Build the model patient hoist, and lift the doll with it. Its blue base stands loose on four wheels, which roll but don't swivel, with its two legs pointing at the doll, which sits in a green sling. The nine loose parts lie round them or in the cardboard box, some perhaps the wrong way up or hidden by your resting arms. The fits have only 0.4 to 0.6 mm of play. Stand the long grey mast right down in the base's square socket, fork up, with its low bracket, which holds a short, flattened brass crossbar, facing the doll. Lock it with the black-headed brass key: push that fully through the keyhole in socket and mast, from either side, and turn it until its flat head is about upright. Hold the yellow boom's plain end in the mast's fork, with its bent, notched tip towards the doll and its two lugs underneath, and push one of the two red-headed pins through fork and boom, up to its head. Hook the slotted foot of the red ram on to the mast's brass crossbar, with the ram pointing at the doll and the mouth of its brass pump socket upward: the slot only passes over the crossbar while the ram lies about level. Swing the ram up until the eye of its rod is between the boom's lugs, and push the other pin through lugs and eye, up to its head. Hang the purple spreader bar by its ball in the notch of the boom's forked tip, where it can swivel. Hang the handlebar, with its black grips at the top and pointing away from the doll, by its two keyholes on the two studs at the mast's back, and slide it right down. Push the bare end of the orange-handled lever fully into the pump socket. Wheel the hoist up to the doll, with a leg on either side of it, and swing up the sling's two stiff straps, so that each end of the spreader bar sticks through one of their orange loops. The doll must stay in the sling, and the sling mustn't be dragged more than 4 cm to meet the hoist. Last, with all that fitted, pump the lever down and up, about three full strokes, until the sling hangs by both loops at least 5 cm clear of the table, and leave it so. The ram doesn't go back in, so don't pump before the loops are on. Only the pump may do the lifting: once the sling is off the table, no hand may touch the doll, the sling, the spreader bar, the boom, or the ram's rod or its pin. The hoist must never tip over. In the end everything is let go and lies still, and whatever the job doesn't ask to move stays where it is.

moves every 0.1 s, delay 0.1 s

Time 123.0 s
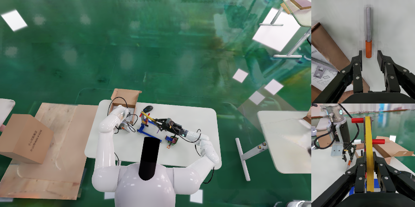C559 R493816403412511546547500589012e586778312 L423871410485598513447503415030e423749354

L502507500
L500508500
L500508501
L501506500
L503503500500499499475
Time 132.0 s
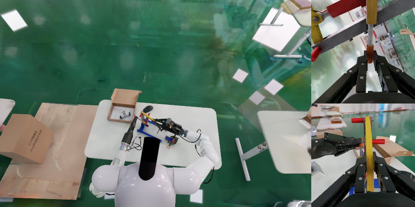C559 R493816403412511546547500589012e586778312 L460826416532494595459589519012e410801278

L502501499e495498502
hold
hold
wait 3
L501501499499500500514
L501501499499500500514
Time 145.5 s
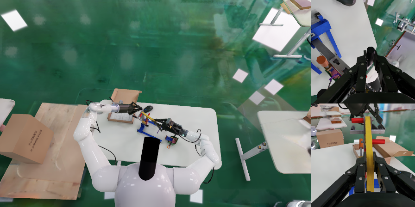C559 R493816403412511546547500588012e586778312 L472815430569562536533428561013e392744342

L505501496
L504501496
L501500499
hold
hold
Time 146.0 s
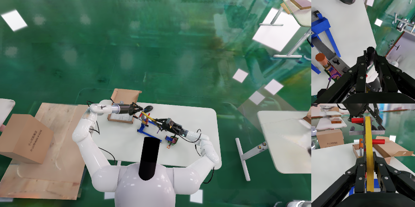C559 R493816403412511546547500588012e586778312 L473815429570562536532428561013e391744341

L501503500
L501505500
L501507500
L502507499
L501508499
L501507500
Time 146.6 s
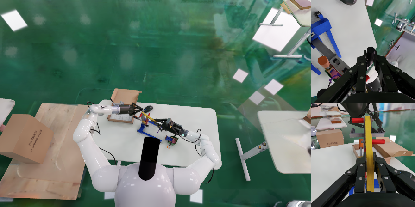C559 R493816403412511546547500588012e586778312 L473817429570562536532428561013e391746341

L501505500
L501503500
L501502499
L501502499
L501502499
L500502500
L500502499
L500502499
L500502500
R500500499500500500514 L500502500499500500514
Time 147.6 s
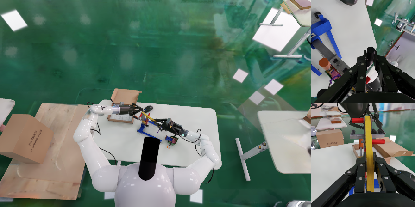C559 R493816403412511546547500588012e586778312 L473818429570561536532428561013e392746341

R500500499500500500514 L500502499499500500514
R500501500500500500511 L501501499500501501511
hold
hold
hold
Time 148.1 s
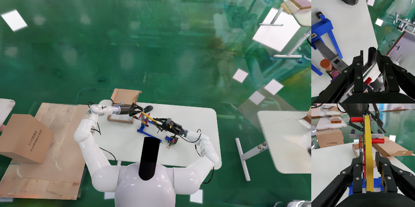C559 R493816403412511547547500588025e586778312 L473819429570562536533428561025e392746341

hold
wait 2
R509498496 L493494496
R518497491 L486488492501500499500
R527496491501500498500 L476484490502500498500
R529496491501500497500 L472484489503501497500
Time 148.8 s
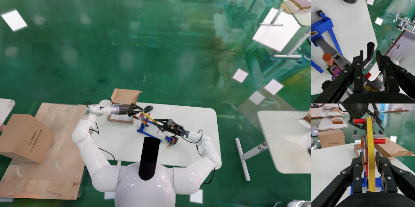C559 R496815400412511545546500589025e589776311 L471815427571561536533427560025e389746339

R534485492505497491500 L470486486506501495500
R538474493509494485500 L468487485509501494500
R539475503511494478500 L465493482512500493505
R535485508511494472500 L466496482514500491505
R527492510509496476500 L464503476520498490500
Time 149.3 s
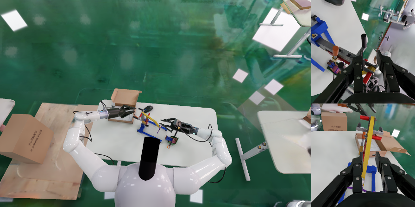C559 R510808395412529538534481592025e600761309 L458806421578545543527413542028e379751326

R522495511507498483500 L464505474525495488500
R515501507504498488500 L478524464522491488500
R510500506503499491500 L496537459519488488500
R505498504502500496500 L520541467508491490500
R504498503 L531536484501493492500
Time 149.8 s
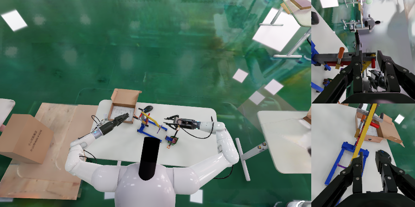C559 R517808397420547537522467592025e604749309 L448809409577507564508400501030e378774304

R504499503 L531516501501497496500
R502499502 L526510508499499497500
R502499502 L517502511
R502499502 L513500509
R501499501 L506500505
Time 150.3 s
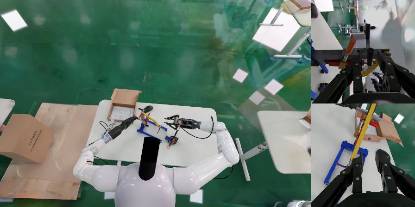C559 R518808397420547537523466591025e605748309 L459816410574502567502400500030e386784300

L503500501
hold
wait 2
L500501500500499501500
hold
L498502500499499501477
